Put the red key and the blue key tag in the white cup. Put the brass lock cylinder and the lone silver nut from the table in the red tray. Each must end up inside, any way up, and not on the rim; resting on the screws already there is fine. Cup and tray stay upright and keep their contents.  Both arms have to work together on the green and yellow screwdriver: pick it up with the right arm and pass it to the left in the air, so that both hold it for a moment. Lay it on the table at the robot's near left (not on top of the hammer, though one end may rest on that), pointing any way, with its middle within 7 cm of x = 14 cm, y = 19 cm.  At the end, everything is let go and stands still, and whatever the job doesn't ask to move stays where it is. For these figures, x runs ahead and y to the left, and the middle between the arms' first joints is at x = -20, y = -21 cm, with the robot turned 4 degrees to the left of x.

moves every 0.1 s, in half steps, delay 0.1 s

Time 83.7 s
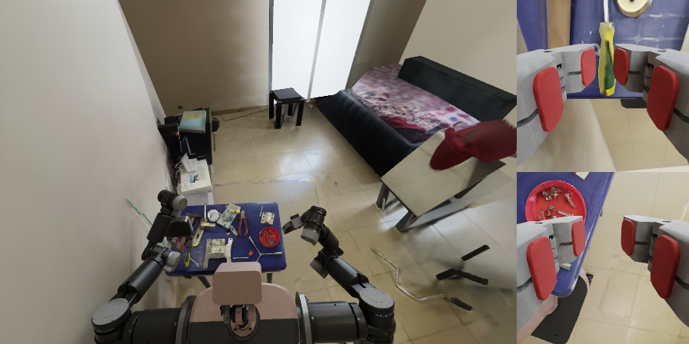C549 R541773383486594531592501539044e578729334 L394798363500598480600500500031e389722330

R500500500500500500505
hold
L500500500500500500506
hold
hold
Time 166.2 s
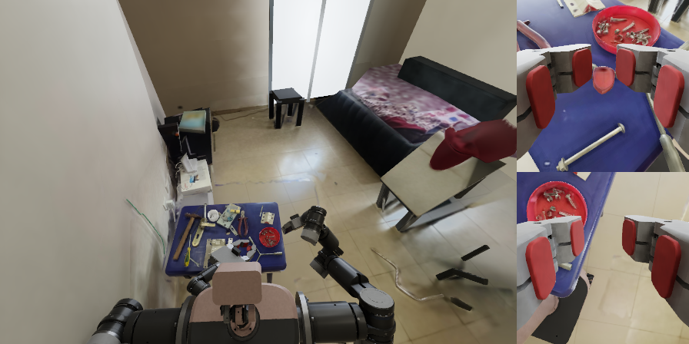C549 R541772383485594531592501540044e578729334 L486795369549560563579501438022e423764254

hold
R500500500500500500505
hold
hold
R500500500500500500505
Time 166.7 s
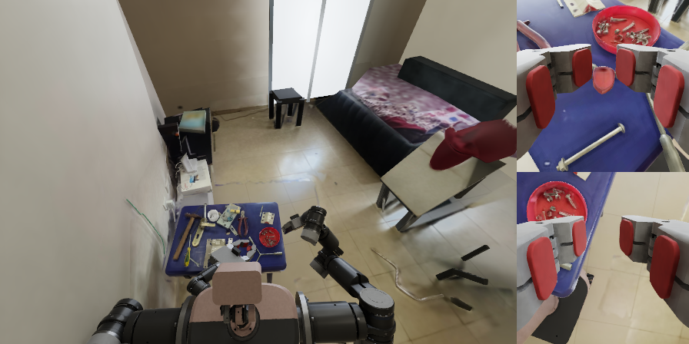C549 R541772383485594531592501540048e578729334 L486795369549560563579501438022e423764254

hold
hold
hold
hold
hold
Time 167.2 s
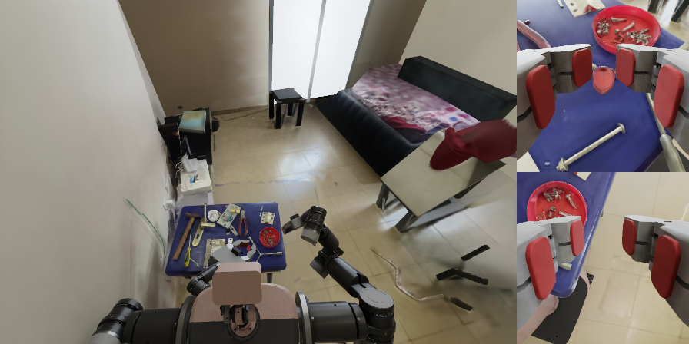C549 R541772383485594531592501540046e578729334 L486795369549560563579501438022e423764254

hold
R500500500500500500505
hold
hold
hold
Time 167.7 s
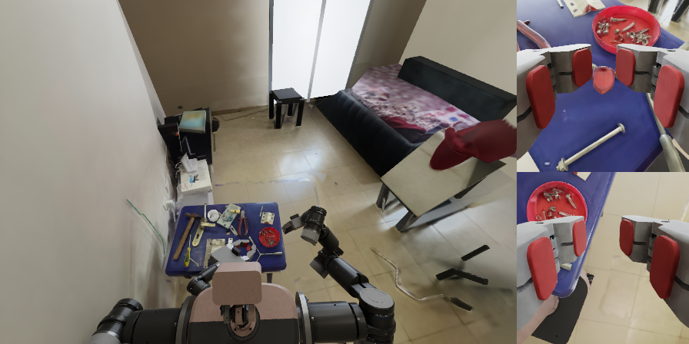C549 R541772383485594531592501540045e578729334 L486795369549560563579501438022e423764254

hold
hold
hold
R500500500500500500505
hold
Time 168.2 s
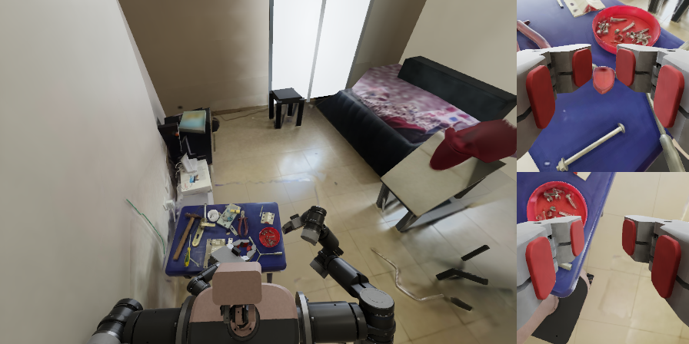C549 R541772383485594531592501540047e578729334 L486795369549560563579501438022e423764254

hold
R500500500500500500505
hold
hold
hold
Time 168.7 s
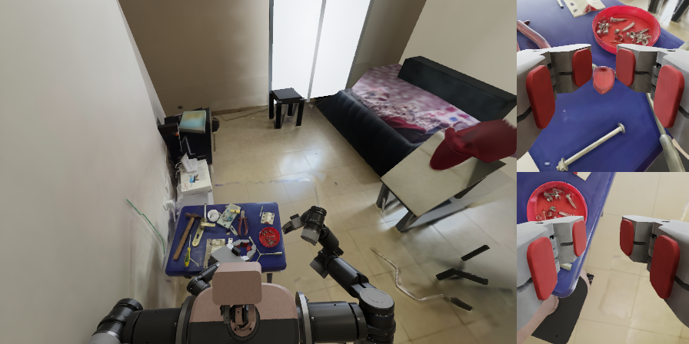C549 R541772383485594531592501540045e578729334 L486795369549560563579501438022e423764254

hold
hold
hold
R500500500500500500505
hold
